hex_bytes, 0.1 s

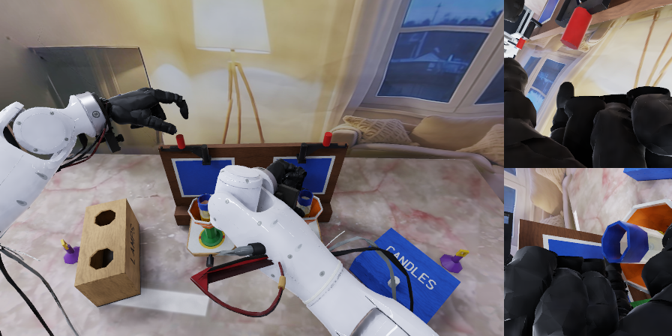R 127 507 412, 69 70 -20, -25 -2 -97, 47, tips -25 -121 183, -21 -181 187, -18 -134 104, -4 -136 98, 14 -135 95. L -159 346 492, 93 26 -26, 27 0 96, 38, tips 4 128 197, 6 179 186, 1 131 108, 14 131 99, 30 132 94. Camera 723, 0 70 71, 100 0 0

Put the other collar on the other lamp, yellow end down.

80C8007ED85B76279C7B6800800800800800800800800800800800800800800800800800800800800800996800800800800800800800800800800800800800800800
